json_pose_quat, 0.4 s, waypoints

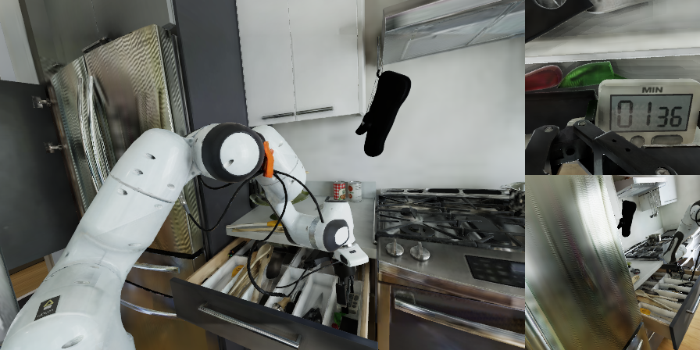R 525 -343 -130, -7 -8 -99, 99 -9 -6, 84. Camera -130 -414 431, 87 46 -17, 45 -89 -9
{"arm": {"position": [0.525, -0.343, -0.130], "rotation": [0.006, 0.735, 0.676, -0.053], "gripper": 0.084}}

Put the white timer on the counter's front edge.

{"arm": {"position": [0.539, -0.313, 0.003], "rotation": [0.001, 0.572, 0.819, -0.038], "gripper": 0.058}}
